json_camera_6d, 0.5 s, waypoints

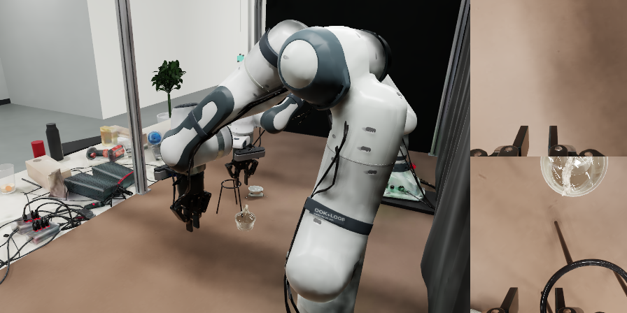R 26 105 1480, -1 93 37, -93 13 -35, 34. L -122 197 1048, 0 93 36, 68 -27 69, 21. Camera 757, 0 -93 -36
{"right": {"position": [0.026, 0.105, 1.480], "rotation": [0.369, 0.343, -0.864, -0.929, 0.131, -0.345], "gripper": 0.034}, "left": {"position": [-0.122, 0.197, 1.048], "rotation": [-0.737, -0.243, 0.631, 0.676, -0.268, 0.686], "gripper": 0.021}}

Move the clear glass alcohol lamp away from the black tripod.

{"right": {"position": [0.035, 0.050, 1.486], "rotation": [0.366, 0.336, -0.868, -0.931, 0.132, -0.341], "gripper": 0.034}, "left": {"position": [-0.042, 0.171, 1.180], "rotation": [-0.742, -0.235, 0.628, 0.670, -0.275, 0.689], "gripper": 0.050}}
